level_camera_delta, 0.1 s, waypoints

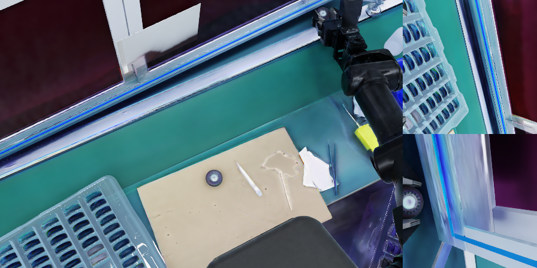R 356 1063 664, -15 48 87, 99 0 17, 43. L -375 892 -83, -4 59 80, 100 -1 6, 107. Camera 1068, 0 96 28, 100 0 0

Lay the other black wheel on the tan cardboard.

R503493501500500500485
